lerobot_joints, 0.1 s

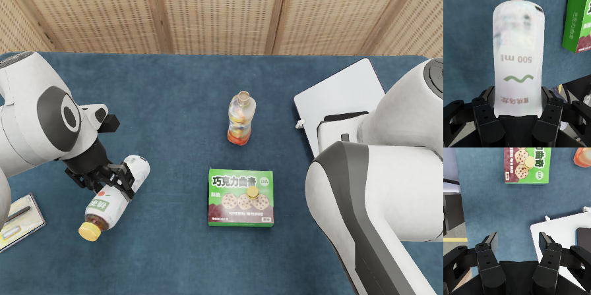R joints 0 -36 5 -156 3 120 -136, 340 -217 279, 0 0 -100, 100 6 0, 56. L joints 50 -15 -44 -151 -26 112 -14, 309 231 167, -37 -29 -88, -4 -94 33, 60. Camera 147 -8 863, 38 3 -92, 8 -100 1
{"right_j1.pos": 0.3, "right_j2.pos": -36.1, "right_j3.pos": 5.3, "right_j4.pos": -156.1, "right_j5.pos": 3.4, "right_j6.pos": 120.1, "right_j7.pos": -136.0, "right_grip.pos": 66, "left_j1.pos": 50.2, "left_j2.pos": -14.9, "left_j3.pos": -44.4, "left_j4.pos": -151.1, "left_j5.pos": -25.7, "left_j6.pos": 112.3, "left_j7.pos": -14.2, "left_grip.pos": 71}

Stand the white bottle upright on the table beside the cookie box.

{"right_j1.pos": 0.3, "right_j2.pos": -36.1, "right_j3.pos": 5.3, "right_j4.pos": -156.1, "right_j5.pos": 3.4, "right_j6.pos": 120.1, "right_j7.pos": -136.0, "right_grip.pos": 66, "left_j1.pos": 53.2, "left_j2.pos": 1.9, "left_j3.pos": -46.0, "left_j4.pos": -139.1, "left_j5.pos": -19.2, "left_j6.pos": 102.2, "left_j7.pos": -31.1, "left_grip.pos": 24}
